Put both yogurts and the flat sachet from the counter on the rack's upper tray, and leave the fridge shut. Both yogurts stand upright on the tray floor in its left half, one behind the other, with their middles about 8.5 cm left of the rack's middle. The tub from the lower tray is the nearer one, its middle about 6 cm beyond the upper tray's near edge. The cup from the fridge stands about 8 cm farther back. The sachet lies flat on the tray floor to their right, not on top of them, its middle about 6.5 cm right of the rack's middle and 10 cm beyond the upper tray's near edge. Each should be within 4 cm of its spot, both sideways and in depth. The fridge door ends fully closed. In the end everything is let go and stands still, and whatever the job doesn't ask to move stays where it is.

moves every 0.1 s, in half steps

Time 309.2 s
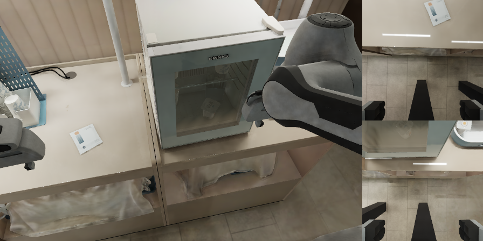C551 R562626350499600504598500522078e589544235 L399630315501600503597498524078e425548201

R478480508500502500460 L501516525500496500462
R456462516500504500460 L503532549500494500462
R437444520498506500460 L502550572498490500479
R440454517496506501461 L506550566494490499500
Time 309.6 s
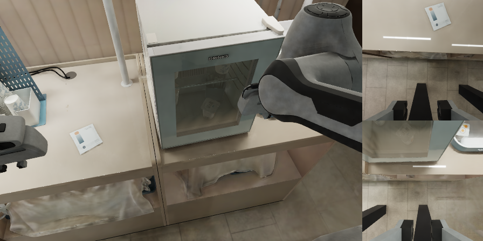C551 R557620352500600507598499521008e588544235 L399632319500600505597499526037e424546205

R435454518492506500482 L508558575492488498509
R432456524489506502500 L508560583494488497500
R423452528489508502500 L509562591494486497500
R436464524489506502500 L510552575494488497500
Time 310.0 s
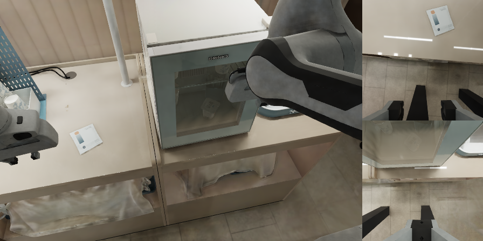C551 R549612354500600507598499519000e587543238 L399639329499600504595500530039e421542219

R432462526490506500500 L510554577495488495500
R430460525490508500500 L509556581497488495500
R423452528490508500500 L510560587497486495500
R435462522489506502500 L510552573497488495500
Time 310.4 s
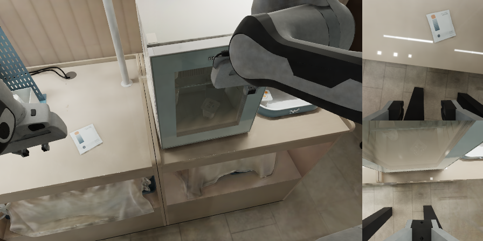C551 R540605357500600506599499516000e585541243 L399646339499600503594500534039e419541232

R432460524489506502500 L512556578497486495500
R432458526489508502500 L511558582496486497500
R423450528491508502500 L510562587496486497500
R435460522491508502500 L508552573496488497500
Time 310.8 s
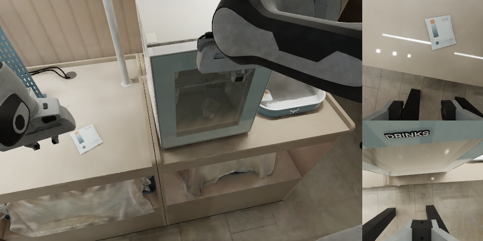C551 R532597360500600505599499514000e583539249 L400652348500600502592499539039e416542245

R432458524490508500500 L506556576496488497500
R430456525490508500500 L505560580496488499500
R423450528490508500500 L506564587498486500500
R434462524491506502500 L506554573498490500500
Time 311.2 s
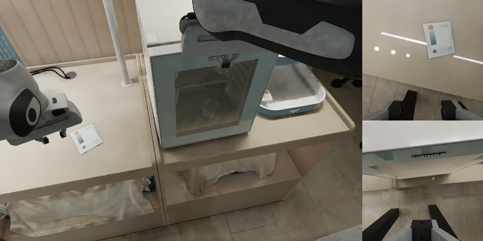C551 R523589363500600505599499511000e580538255 L401658358501600502590498544039e414545258

R432464528491506502500 L506558576498490502500
R426466533490508500500 L503560580498490502500
R416462535490508500500 L503564588497488504500
R429472531490506500500 L502556574497490504500
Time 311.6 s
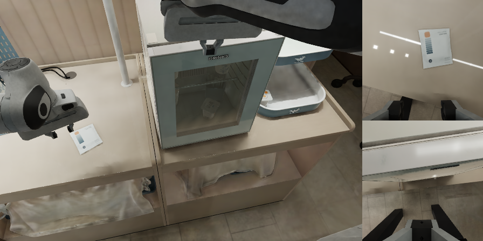C551 R514583367499600504600500509000e577537263 L402665368501600501587498549039e412549269

R425484539492508498500 L502560576497490504500
R422494546492508498500 L501562580498490502500
R415500551493510497500 L499566587497488504500
R430502544494508497500 L496556573497490504500
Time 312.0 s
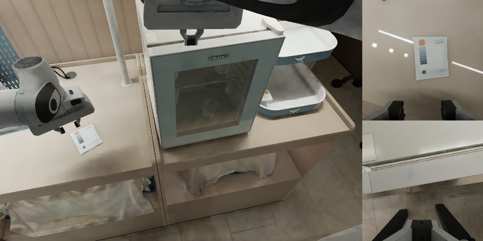C551 R503581371498600502600502505000e573538272 L402671378502600501585498553039e410555279

R430510548495506495500 L495566568497492504500
R427518551495508495500 L492574564497492504500
R420522556497508495500 L491582566497492504500
R434520546497506495500 L491570555499492506500
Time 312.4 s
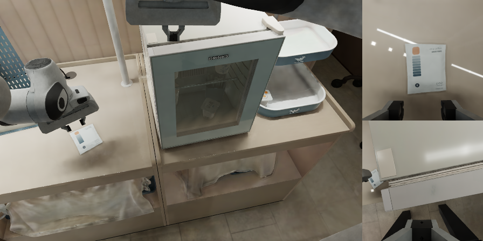C551 R494582377498600501600502503000e569539282 L402680385502600500583498556039e409562288

R448530537497506495500 L489582547499494506500
R464538530497504495500 L486590540499496506500
R471542523497504495500 L485598536
R478536518 L486582530
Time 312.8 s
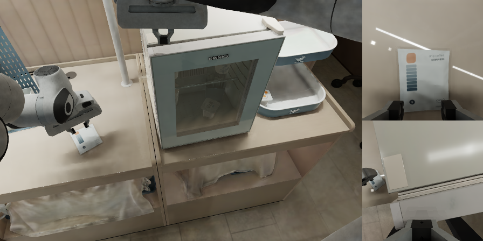C551 R489587381498600499600502501000e566541289 L401691390502600499582499557039e409570295

R483538515 L487578526
R488540512 L490568522
R490542508 L490560519
R493544505 L493554517
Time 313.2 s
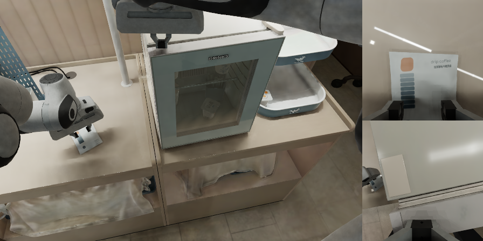C551 R487591382498600499600502501000e565542291 L400699391502600499582499557039e408576300

R496538501 L493542513
R496528499503504496500 L493538513
R498522500503502496500 L494534511
R498522500 L494534509
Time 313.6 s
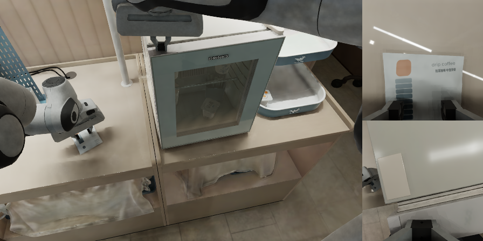C551 R487593383498600499600502501000e565542291 L400703392502600499582499557039e407578301

R498522500 L494534509
R498522500 L494536509
R498522500 L494536509
R498522500 L494530509
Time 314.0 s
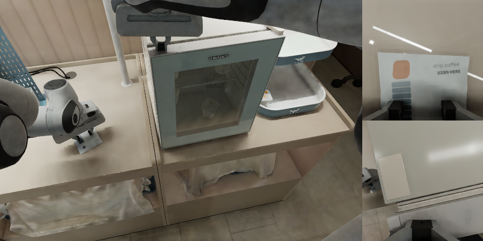C551 R487593383499600500600501500000e565542291 L400706392502600499582499557039e407580302

R498522500 L494524509
R498522500 L495520507
R498522500 L495520507
R498522500 L495520505
